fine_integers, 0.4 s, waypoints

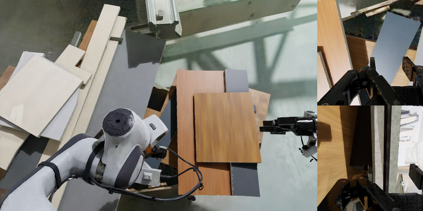R 419 -455 60, 17 96 -21, 4 20 98, 65. L 345 0 128, -4 -15 -99, 26 95 -16, 47. Camera 194 -11 913, 39 -5 -92, -12 -99 0
41859,-45466,6016,2131,23505,19034,6544,34545,29,12822,-4154,-30884,2483,4697

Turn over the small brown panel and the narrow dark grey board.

42581,-41378,4912,2077,22721,19880,6541,38186,4609,10944,-6097,-30661,2190,4744
